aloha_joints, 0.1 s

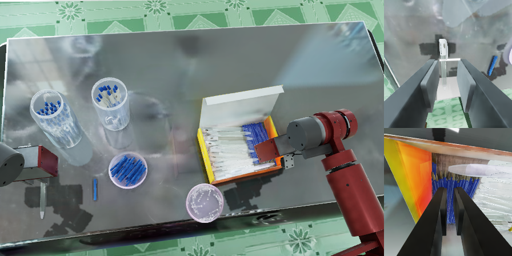R joints 151 -104 90 31 2 -83 -2, 530 -322 35, 13 19 -97, -25 96 15, 8. L joints -126 -98 127 -58 -22 88 -35, 502 250 63, 0 -14 -99, 0 -99 14, 22. Camera 284 1 883, 35 -14 -92, -11 -99 11
[-2.207, -1.715, 2.208, -1.014, -0.379, 1.534, -0.616, 0.29, 2.631, -1.821, 1.572, 0.534, 0.035, -1.440, -0.040, 0.10]

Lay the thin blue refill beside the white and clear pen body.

[-2.207, -1.715, 2.208, -1.014, -0.379, 1.534, -0.616, 0.28, 2.584, -1.882, 1.495, 0.565, -0.094, -1.428, 0.140, 0.12]
